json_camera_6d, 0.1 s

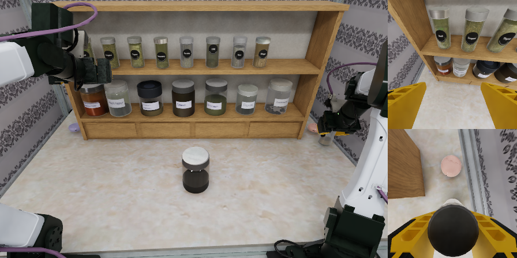R 489 11 805, 5 48 88, 99 7 -10, 42. L -296 -149 613, -12 -10 99, 99 -7 12, 92. Camera 530, 0 -82 -57
{"right": {"position": [0.489, 0.011, 0.805], "rotation": [0.107, -0.875, 0.472, 0.993, 0.069, -0.096], "gripper": 0.042}, "left": {"position": [-0.296, -0.149, 0.613], "rotation": [-0.056, -0.993, -0.103, 0.991, -0.069, 0.118], "gripper": 0.092}}

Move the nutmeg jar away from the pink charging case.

{"right": {"position": [0.461, 0.000, 0.750], "rotation": [-0.107, -0.899, 0.425, 0.993, -0.079, 0.083], "gripper": 0.000}, "left": {"position": [-0.296, -0.149, 0.613], "rotation": [-0.056, -0.993, -0.101, 0.991, -0.068, 0.119], "gripper": 0.093}}
